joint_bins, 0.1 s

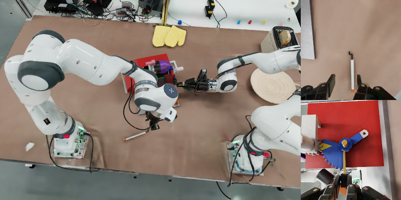R joints -40 58 54 -138 81 132 -85, 339 -121 101, -8 100 1, 0 1 -100, 13. L joints -47 14 -37 -127 5 122 -22, 51 57 126, -10 26 -96, -90 -43 -3, 40. Camera -283 28 1110, 44 3 -90, 9 -100 1

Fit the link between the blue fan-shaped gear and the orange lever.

128 128 128 128 128 128 128 0 128 128 128 128 128 129 127 120
